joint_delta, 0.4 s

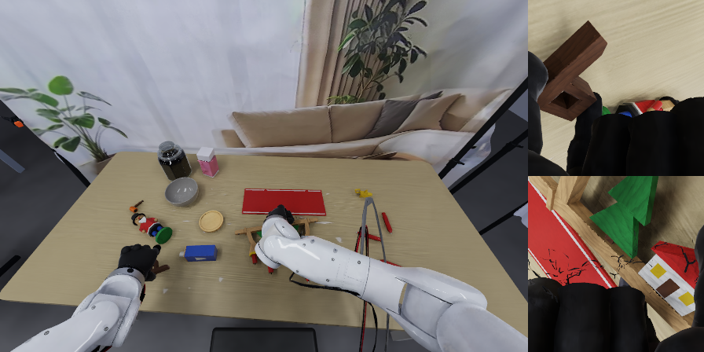R joints -56 -67 16 -90 -88 24 60, 441 -85 36, -4 -18 -98, -100 0 5, 57, tips -6 -110 211, 9 -178 203, -4 -128 129, 4 -129 100, 23 -132 101. L joints 127 -34 -78 -123 79 38 -29, 300 345 60, 1 0 -100, 92 40 1, 36, tips -19 135 198, -6 176 189, -21 138 96, -6 135 87, 10 128 81. Camera 90 -17 708, 67 1 -74, 1 -100 -1

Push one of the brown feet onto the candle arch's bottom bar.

R508506505479500495515455t500500500 L501498498498504499498464t500500500i500500500
